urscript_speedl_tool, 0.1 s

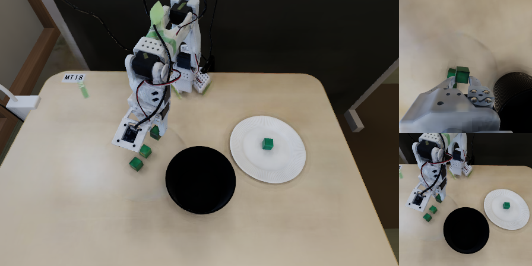R -71 380 247, -3 100 -7, 95 1 -32, 20. Camera 456, 3 84 54, 100 -4 0

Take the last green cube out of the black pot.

speedl(in_tool([0.041, -0.027, 0.067, 0.00, 0.12, -0.20]), a=5)
rq_move(255)
